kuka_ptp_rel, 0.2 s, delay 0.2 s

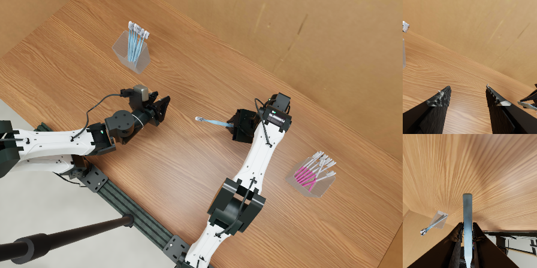R joints 10 134 118 -75 -37 66, 430 -75 124, -10 60 -80, -85 -47 -25, 11. L joints -28 73 21 38 -28 -32, 350 151 184, 97 1 -23, 10 -91 40, 53. Camera 170 -147 946, 21 15 -97, 62 -79 1

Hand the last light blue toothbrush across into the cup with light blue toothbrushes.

R: PTP_REL {A1 0.51, A2 0.59, A3 0.52, A4 1.17, A5 -2.09, A6 2.33}
R: GRIP(0.0)
L: PTP_REL {A1 -6.27, A2 4.39, A3 1.59, A4 4.01, A5 -6.90, A6 -2.62}
L: GRIP(53.6)
